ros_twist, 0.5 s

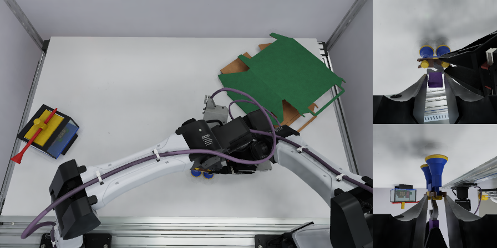R 215 -89 90, -10 54 -84, -99 -16 1, 26. L 216 -59 140, 38 -7 -92, -18 -98 1, 20. Camera 1 -7 860, 42 0 -91, 1 -100 0

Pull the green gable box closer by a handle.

right_twist: {linear: {x: -0.011, y: -0.067, z: 0.030}, angular: {x: -0.01, y: -0.01, z: 0.00}}
right_gripper: {position: 0.027}
left_twist: {linear: {x: -0.001, y: 0.126, z: 0.003}, angular: {x: 0.00, y: 0.00, z: -0.07}}
left_gripper: {position: 0.000}
